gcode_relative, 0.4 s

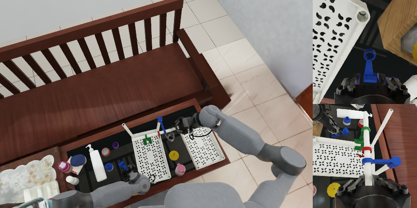R 487 -34 276, 10 54 -84, 94 22 25, 15. L 332 248 40, 43 37 -82, -66 75 -1, 41. Camera 65 52 1461, 44 -1 -90, -3 -100 -1

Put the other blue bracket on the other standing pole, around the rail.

T1 G91 G1 X0.0 Y0.0 Z0.0 A0.0 B0.0 C0.0 S0.0
T2 G91 G1 X7.7 Y5.3 Z-12.1 A0.1 B-0.1 C-0.1 S39.7
